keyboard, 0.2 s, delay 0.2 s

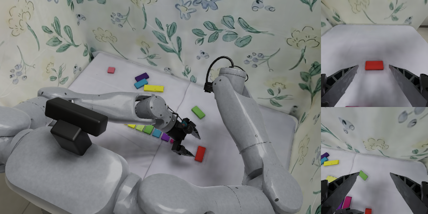R 234 842 614, 15 84 52, 96 -1 -26, 78. L 132 980 454, 69 68 -24, -34 1 -94, 78. Camera 1032, 0 84 55, 100 0 0

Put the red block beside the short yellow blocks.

L> d7 f14 s3 q1
